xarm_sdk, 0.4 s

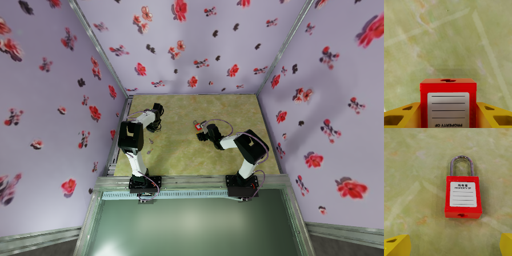R 347 -70 45, 67 44 -60, 55 -84 0, 68. L 384 296 50, 19 34 -92, 92 -39 5, 38. Camera -153 10 973, 49 0 -87, -2 -100 0
right.set_servo_cartesian([346.8, -69.9, 44.9, 179.8, -53.3, 33.2])
right.set_gripper_position(618)
left.set_servo_cartesian([384.1, 295.6, 50.0, 176.9, -22.6, 68.2])
left.set_gripper_position(347)

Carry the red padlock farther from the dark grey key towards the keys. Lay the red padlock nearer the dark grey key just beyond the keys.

right.set_servo_cartesian([344.0, -80.0, 46.5, 179.3, -53.4, 31.8])
right.set_gripper_position(630)
left.set_servo_cartesian([373.3, 312.0, 32.4, 180.8, -24.7, 68.9])
left.set_gripper_position(233)
